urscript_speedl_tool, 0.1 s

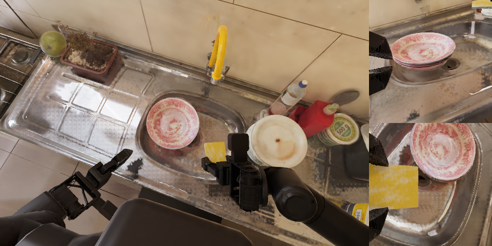R 113 721 98, -16 89 42, 99 14 8, 65. L -206 743 122, 50 58 64, -47 80 -36, 13. Camera 822, 0 95 31, 100 0 0

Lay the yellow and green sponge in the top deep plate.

speedl(in_tool([0.171, -0.160, 0.177, -0.02, 0.08, -0.15]), a=5) # right
rq_move(98) # right
speedl(in_tool([0.000, 0.000, 0.000, 0.00, 0.00, 0.00]), a=5) # left
rq_move(217) # left
